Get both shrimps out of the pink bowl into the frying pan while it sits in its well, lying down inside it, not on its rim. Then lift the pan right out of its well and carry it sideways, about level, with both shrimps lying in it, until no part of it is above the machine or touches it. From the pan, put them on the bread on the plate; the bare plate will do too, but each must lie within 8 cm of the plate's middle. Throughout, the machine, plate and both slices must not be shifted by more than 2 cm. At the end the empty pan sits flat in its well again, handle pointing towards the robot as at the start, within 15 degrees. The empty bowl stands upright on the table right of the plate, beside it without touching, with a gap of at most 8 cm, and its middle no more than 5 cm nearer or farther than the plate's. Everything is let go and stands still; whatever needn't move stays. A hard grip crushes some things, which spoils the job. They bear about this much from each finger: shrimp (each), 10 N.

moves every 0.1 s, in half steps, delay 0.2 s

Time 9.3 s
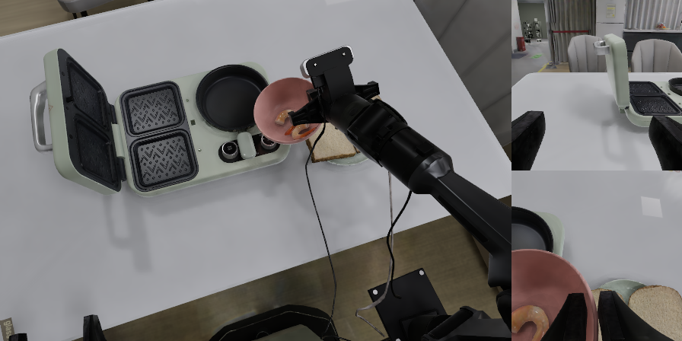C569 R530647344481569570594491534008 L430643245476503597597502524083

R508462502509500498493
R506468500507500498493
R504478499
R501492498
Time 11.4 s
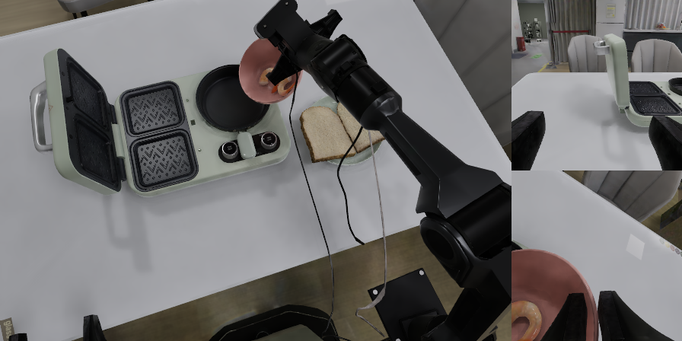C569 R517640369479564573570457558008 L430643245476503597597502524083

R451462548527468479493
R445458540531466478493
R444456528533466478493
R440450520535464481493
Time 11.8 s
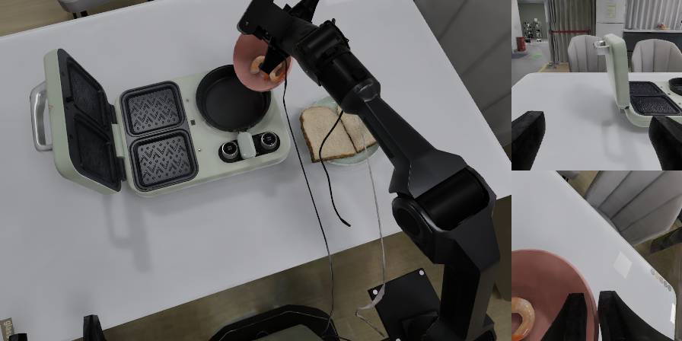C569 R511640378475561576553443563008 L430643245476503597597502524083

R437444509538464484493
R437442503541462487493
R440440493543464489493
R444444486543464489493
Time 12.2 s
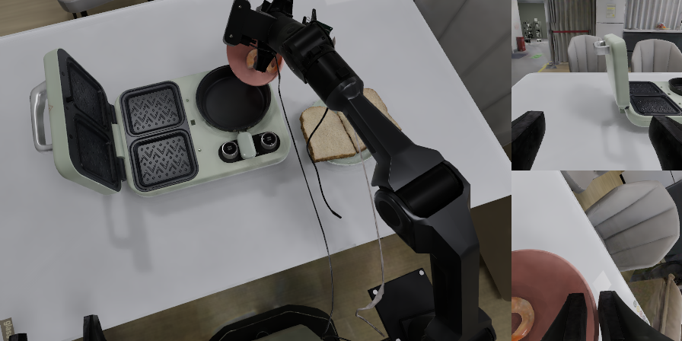C569 R502640382469555578530428563008 L430643245476503597597502524083

R448452477544466492493
R453450470546466492493
R457440463549468495493
R460432457552470498493
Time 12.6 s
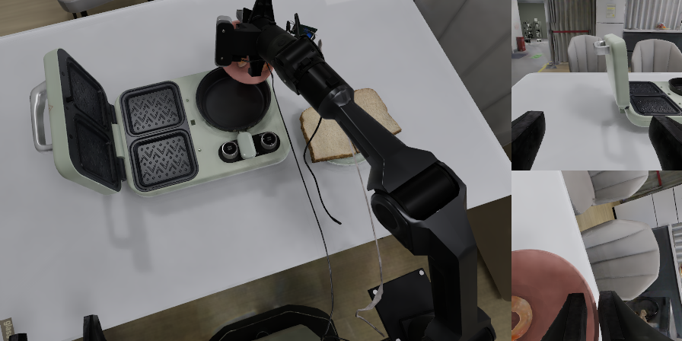C569 R494641380458545579508416553008 L430643245476503597597502524083

R466432451554472501493
R471434448558474500493
R481438444560478501493
R486440442559484505493
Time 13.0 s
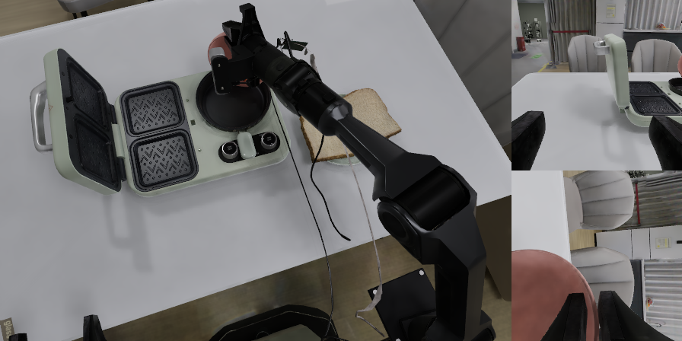C569 R488642374447533578492406534008 L430643245476503597597502524083

R492444440561486505493
R496446441562488508493
R501452444560490507493
R503456447559492506493
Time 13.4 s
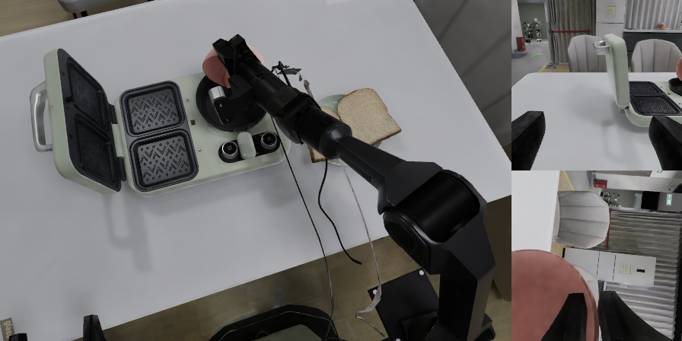C569 R484643365437517576482402507008 L430643245476503597597502524083

R506462452550494506493
R506468456544496504493
R508470473527498506493
R509468490513500506493
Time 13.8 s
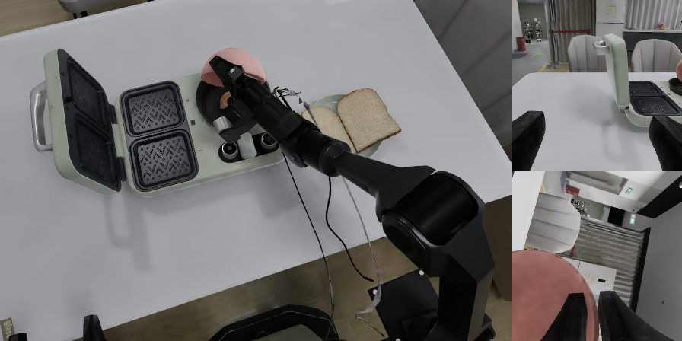C569 R483643357432500573479404480008 L430643245476503597597502524083

R512458510495504511493
R517452521482508513493
R520436533470512518493
R524420540465514521493
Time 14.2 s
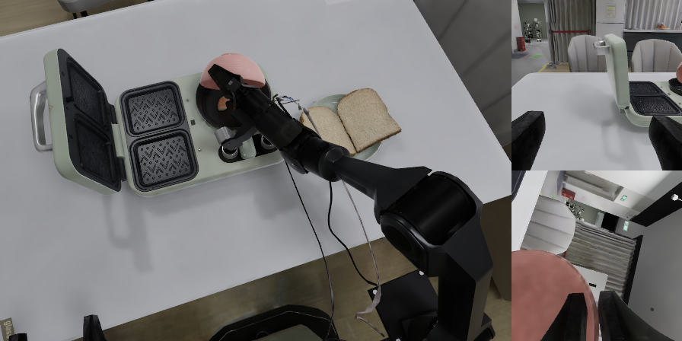C569 R483646355430501572476405478008 L430643245476503597597502524083

R530412548462518524493
R538414555459520526493
R546422557457524525493
R552426557459528526493
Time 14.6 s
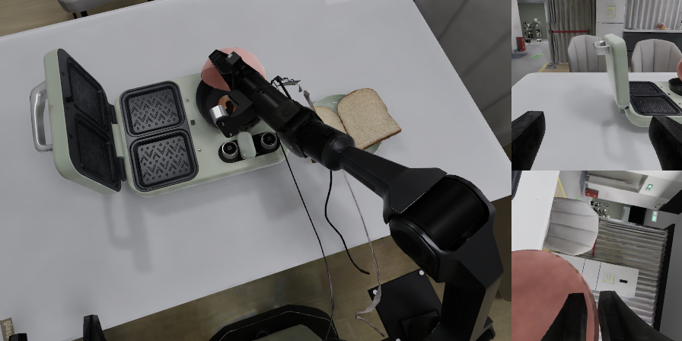C569 R484642361435516574478402501008 L430643245476503597597502524083

R560430553461530526493
R567432550465532527493
R575440544466536532493
R578446539468538532493
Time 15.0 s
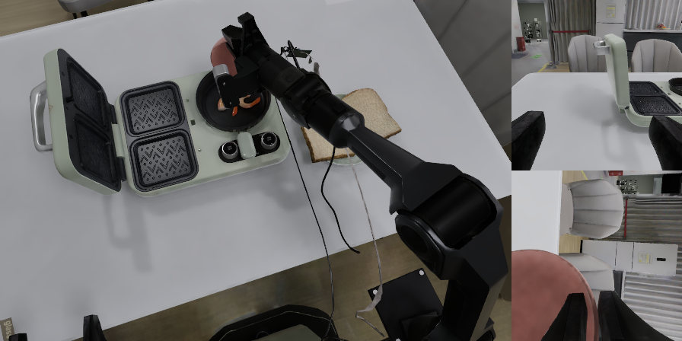C569 R491637370445531578485405527008 L430643245476503597597502524083

R581458530470540533493
R581464521472538532493
R583474514472538532493
R585476508474538532493
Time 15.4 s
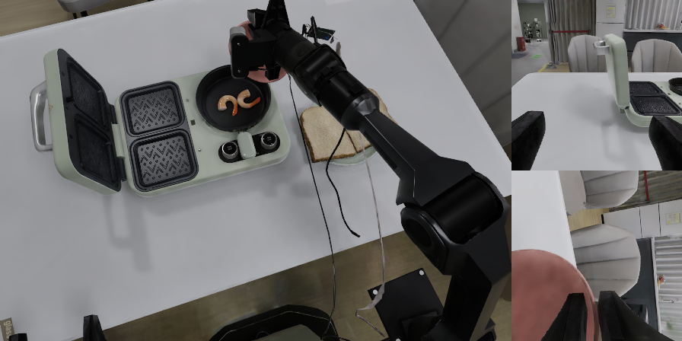C569 R502635376459542581503412548008 L430643245476503597597502524083

R587478500477540535493
R590482497479540536493
R593488494482540534493
R596494490481540530493
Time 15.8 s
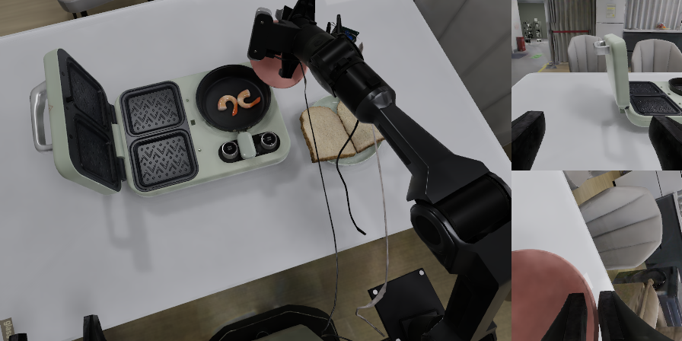C569 R515637377471552581525423558008 L430643245476503597597502524083

R573492492487530523493
R575490492490528522493
R580490490491530524493
R574490490493528523493
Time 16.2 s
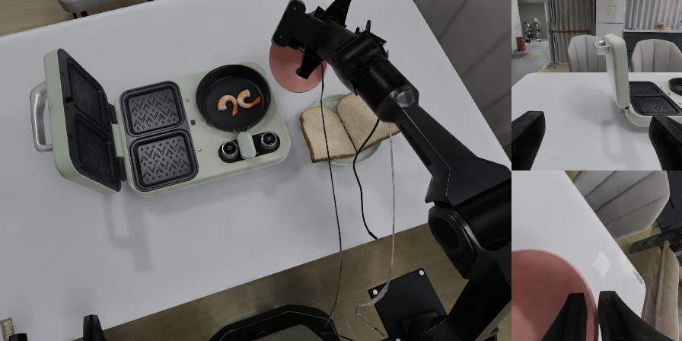C569 R528639376481558580545433559008 L430643245476503597597502524083

R578492489493532525493
R582492488493534525493
R576492489495530524493
R582496488495532524493
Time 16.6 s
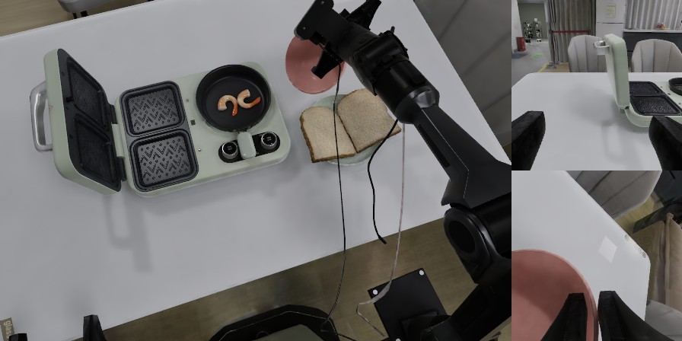C569 R539640375488560579560441554008 L430643245476503597597502524083

R587498488495534524493
R579498487498530522493
R584500484498532522493
R586504483498534522493
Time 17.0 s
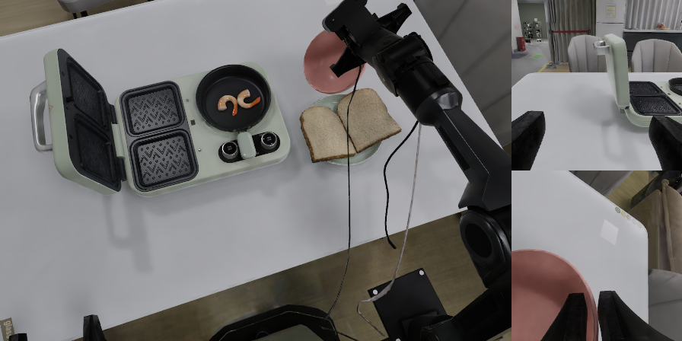C569 R552641373496563578574450545008 L430643245476503597597502524083

R579502485500530521493
R582506484502532523493
R583508480503532526493
R573506484504530524493
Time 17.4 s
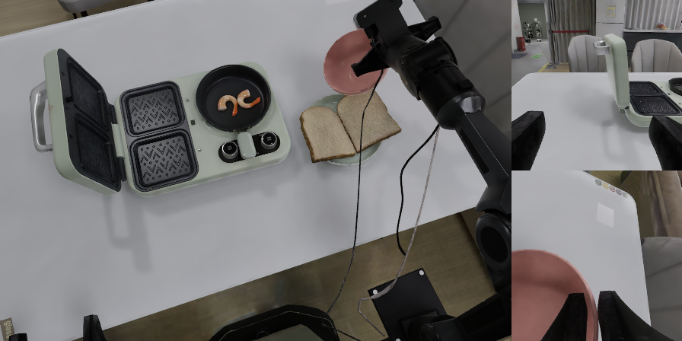C569 R564644371503565576585458532008 L430643245476503597597502524083

R574508482505532524493
R577510478505534526493
R564508481505528524493
R569510478505530526493
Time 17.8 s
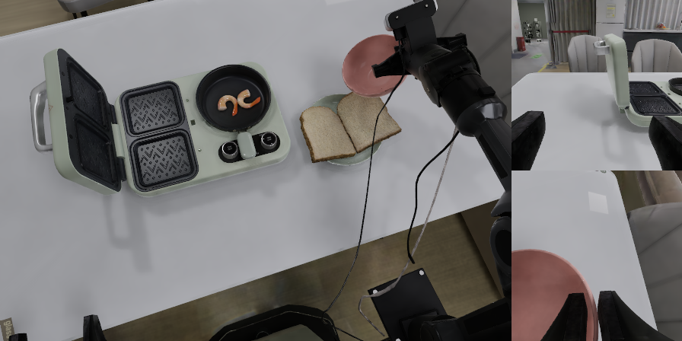C569 R576646368510566574593468516008 L430643245476503597597502524083

R572514475506534529493
R554510480507528525493
R555512476508530529493
R560514473510532532493
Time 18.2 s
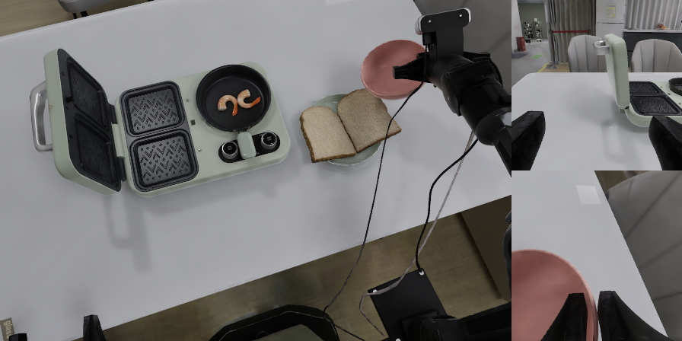C569 R587649364515567573598479500008 L430643245476503597597502524083

R575520470513538535493
R582526469514542537493
R556518481513530529493
R549528487514522523493
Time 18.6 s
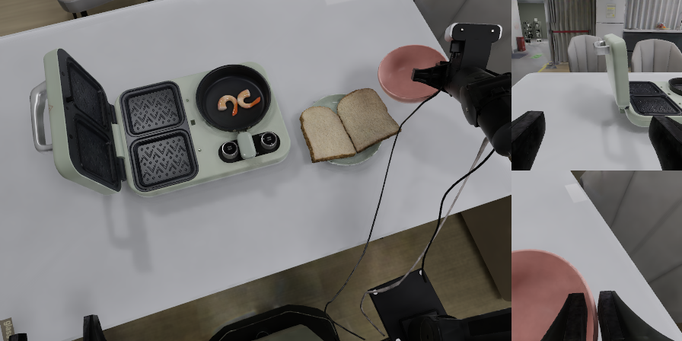C569 R598652360519567572598493481008 L430643245476503597597502524083

R551540490515516519493
R562552489517516520493
R548544493512512516493
R533558495508506515493
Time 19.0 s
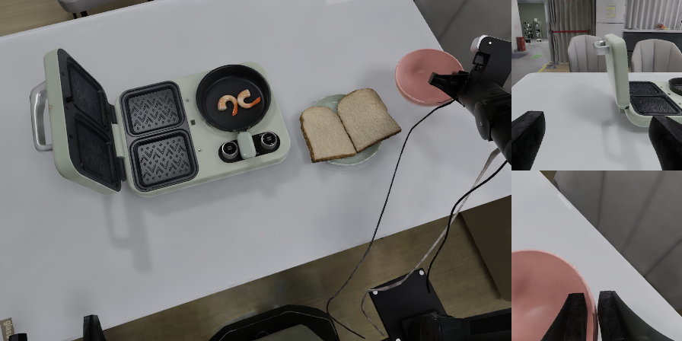C569 R606657357521565573595505469008 L430643245476503597597502524083

R521568498506500514493
R518572497506498514493
R516568494505498512493
R510546495504500509493
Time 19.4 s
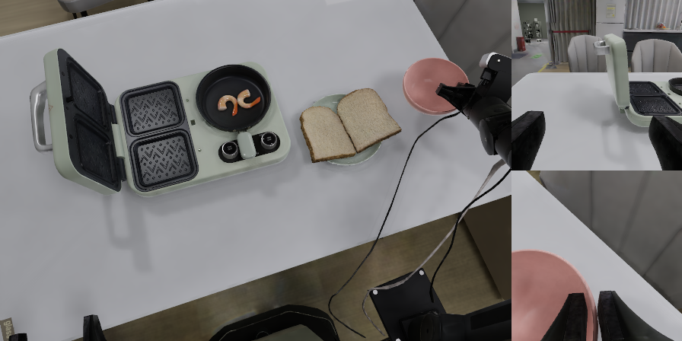C569 R612666356519563575594511467008 L430643245476503597597502524083

R507536496504500507493
R507532498503502505493
R505534497
R506532495501504504493
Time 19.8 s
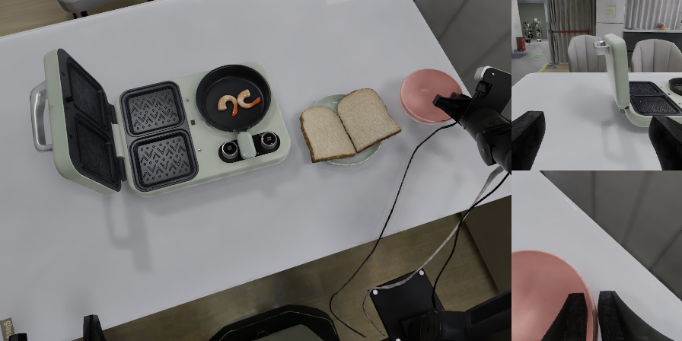C569 R613673356516563576594513470008 L430643245476503597597502524083

R506528495500504506493
R506524495500502506493
R506522495503502505493
R506522495503504505493
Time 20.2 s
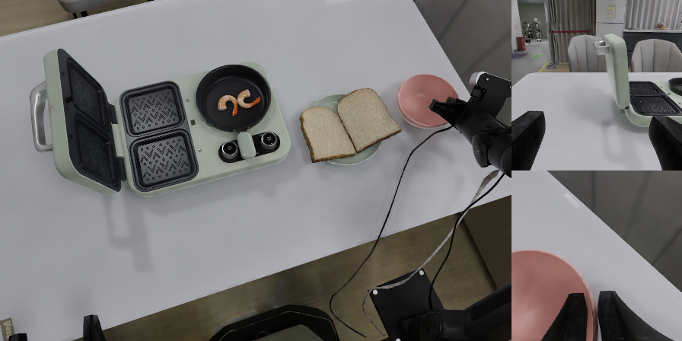C569 R613677356515565575595512470008 L430643245476503597597502524083

R506518495503504505493
R507512496503506505493
R506510493503506505493
R506512493501506504493
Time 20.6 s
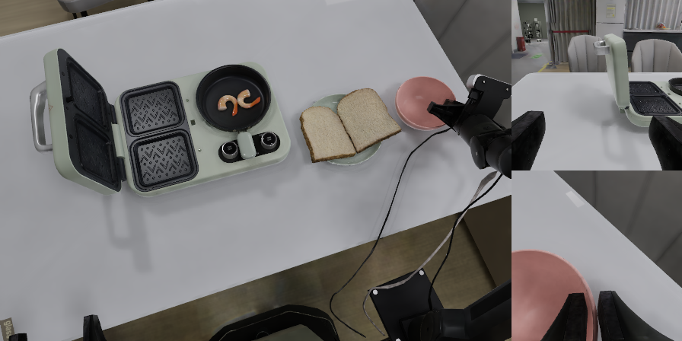C569 R613679356514564575595512472008 L430643245476503597597502524083

R506512493501504504493
R506512493501504504493
R504510493
R504510493
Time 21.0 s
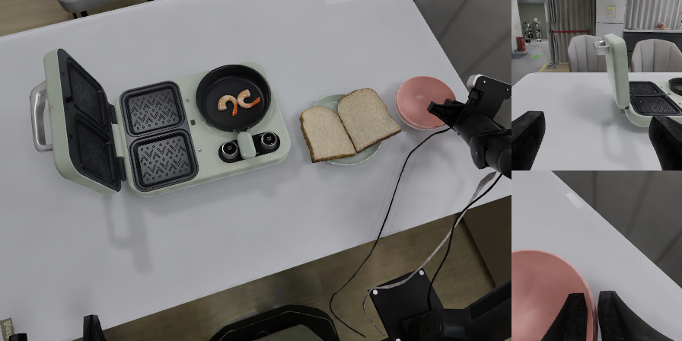C569 R613679356514564576595513471008 L430643245476503597597502524083

R504508495
R503506497
R501506496
R501506496
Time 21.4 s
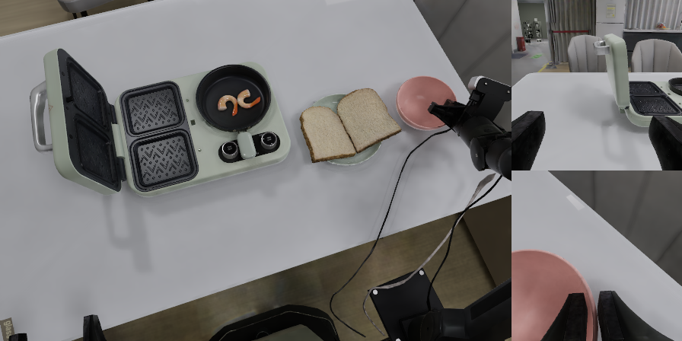C569 R613680356515563576594515470007 L430643245476503597597502524083

R501506496
R501506496
R501504496
R501504498
R501504498
R501504498
R501504498
R501504498
R501504498
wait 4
R501502498498500499533
R501502498498500499533
R500498500500500500524
R497480510506500500505
R497476512508500500500
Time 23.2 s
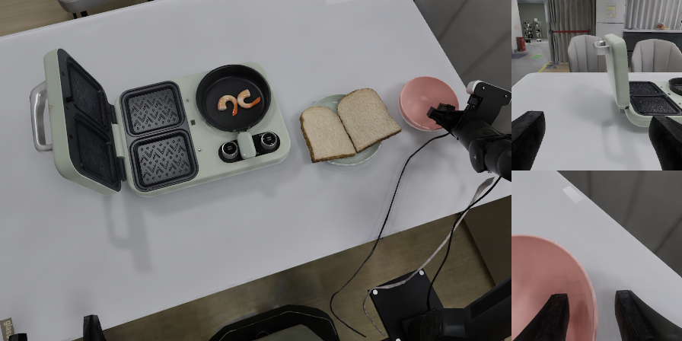C569 R614683354515566573594513469037 L430643245476503597597502524083

R497478512508500500500
R497480512508498500500
R501472511509496496500
R504468509509494492500
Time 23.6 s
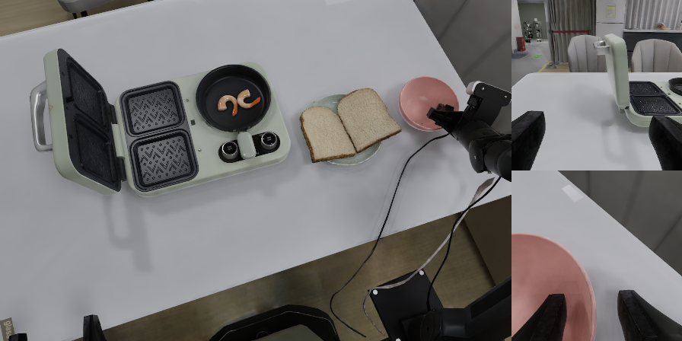C569 R614683354515566573594514468039 L430643245476503597597502524083

R504454507512488481500
R505444504513482470500
R480434496514474465500
R456432487514470465500
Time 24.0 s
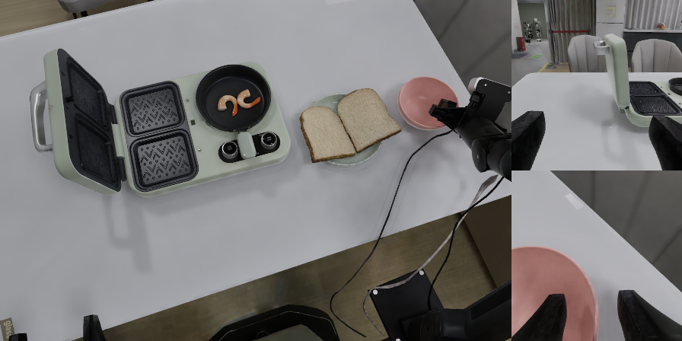C569 R614678355515562577596509474039 L430643245476503597597502524083

R435444481511468468500
R420454481510468474500
R421466484506472479500
R421474479506472481500
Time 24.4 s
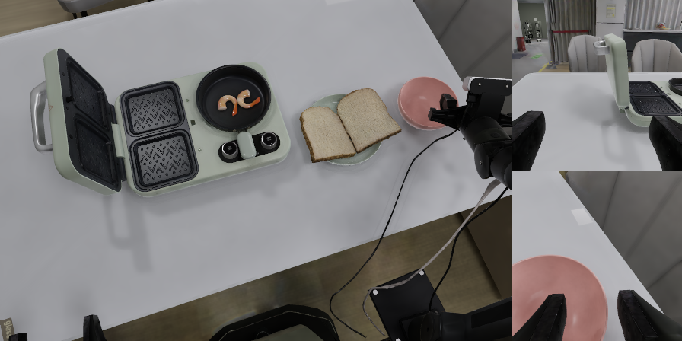C569 R608667353513554583599492490039 L430643245476503597597502524083

R417478476506470481500
R427484479505474483500
R425490478506472481500
R419494477504468478500
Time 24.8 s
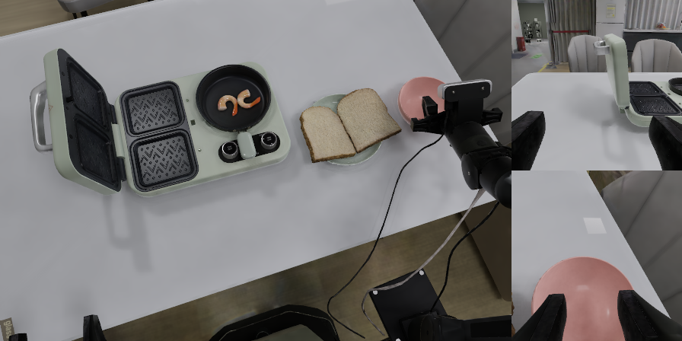C569 R595662349505551586598480506039 L430643245476503597597502524083

R435498481503474482500
R431500480503472482500
R423502478504468478500
R438506482504476485500
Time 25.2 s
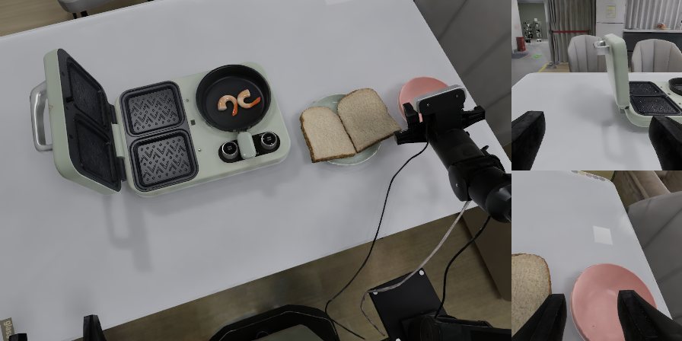C569 R584660346496549587593469521039 L430643245476503597597502524083

R432506483505472483500
R426506481506470481500
R440506485504476485500
R435506481505472483508
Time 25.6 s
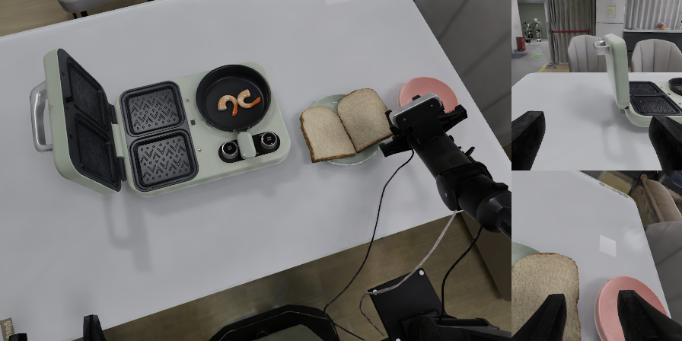C569 R574659342488547587584459534039 L430643245476503597597502524083

R427506479506470481508
R440508483504476487500
R432508483507472483500
R425508478507470481500
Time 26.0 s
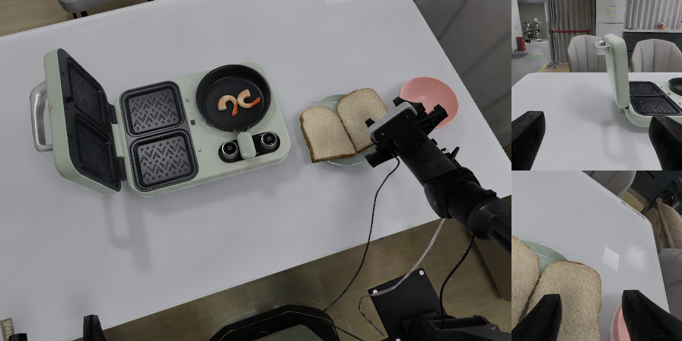C569 R563658339479546586573449546047 L430643245476503597597502524083

R440510483506476485500
R435510481507474483500
R427512479507470483500
R440512483504476487500
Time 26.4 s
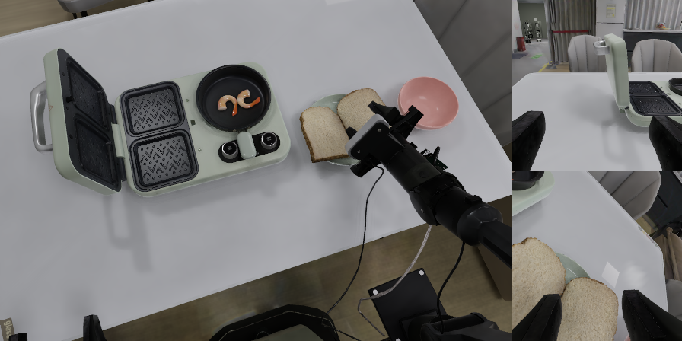C569 R553658336470545584559439554047 L430643245476503597597502524083

R435512481506474485500
R427514479507470481500
R440514485506476485500
R434514483507472483500
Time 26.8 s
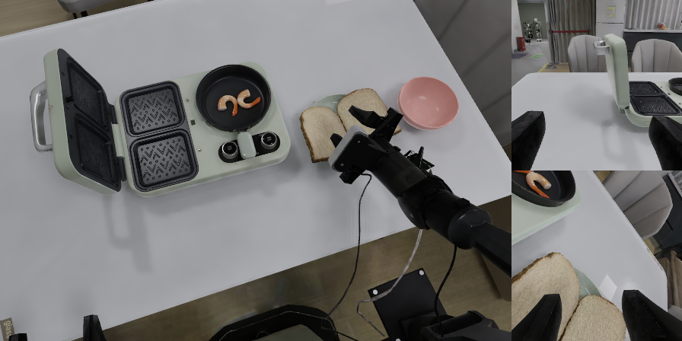C569 R544658333462545581544432559047 L430643245476503597597502524083

R424516482507470483500
R437516488506476487500
R430518484509472484500
R422518482510470480500
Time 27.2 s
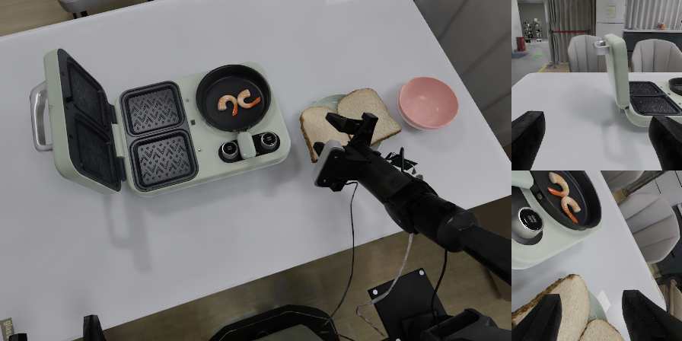C569 R533658329454545576528426561047 L430643245476503597597502524083

R437516488508476486500
R435514486509474482500
R438516484509474482500
R447518489509478484500
